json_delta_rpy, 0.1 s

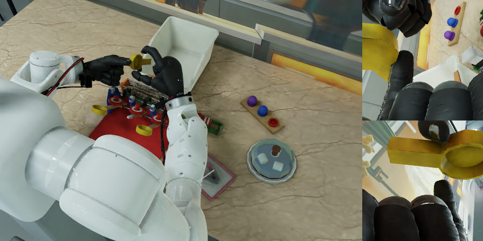R 450 26 232, -9 100 4, -92 -7 -39, 55, tips -40 -110 199, -31 -178 194, -18 -125 116, -7 -127 104, 11 -118 94. L 434 43 227, 24 -87 44, 57 -24 -79, 40, tips -18 127 211, -14 172 194, -20 130 109, -8 128 98, 9 125 91. Camera -151 -400 964, 52 26 -81, 44 -90 0

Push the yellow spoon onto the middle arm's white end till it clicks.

{"right": {"position": {"x": 0.5, "y": 2.4, "z": -0.6}, "grip": 0.63}, "left": {"grip": 0.28}}
